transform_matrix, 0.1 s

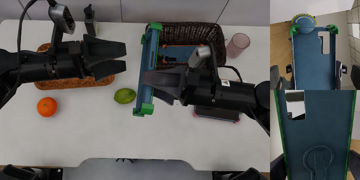R 181 -24 470, 14 99 1, 17 -2 -98, 80. L 227 30 480, 14 -99 0, -18 -3 98, 99. Camera 3 1 907, 35 0 -94, 2 -100 1
right matrix: 0.975 0.174 0.135 0.181 -0.134 -0.019 0.991 -0.024 0.175 -0.985 0.005 0.470; gripper: 0.080
left matrix: 0.973 -0.184 0.137 0.227 0.134 -0.028 -0.991 0.030 0.186 0.983 -0.003 0.480; gripper: 0.099

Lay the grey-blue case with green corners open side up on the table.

right matrix: 0.974 0.188 0.125 0.180 -0.125 -0.012 0.992 -0.024 0.188 -0.982 0.012 0.473; gripper: 0.039
left matrix: 0.973 -0.183 0.137 0.227 0.134 -0.028 -0.991 0.031 0.186 0.983 -0.003 0.480; gripper: 0.100
